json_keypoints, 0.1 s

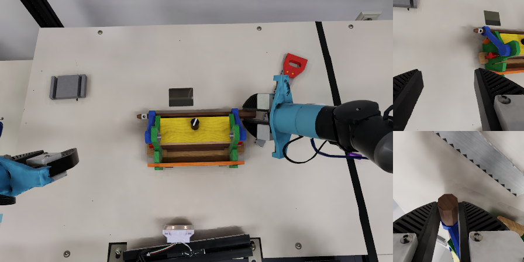R 349 -159 47, 43 49 -76, -87 0 -49, 20. L 231 204 164, 51 -33 -79, -9 -94 33, 60. Camera 105 -31 619, 34 -1 -94, -3 -100 0
{"right": {"points": [297.4, -217.5, 137.9, 366.7, -158.9, 56.8, 332.0, -158.8, 37.1]}, "left": {"points": [169.0, 243.1, 258.9, 227.2, 166.2, 177.1, 234.2, 241.4, 150.5]}}

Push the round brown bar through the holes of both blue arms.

{"right": {"points": [297.4, -216.1, 137.9, 373.5, -157.5, 60.7, 325.2, -157.4, 33.3]}, "left": {"points": [169.0, 243.2, 258.8, 227.1, 166.2, 176.8, 234.1, 241.6, 150.3]}}
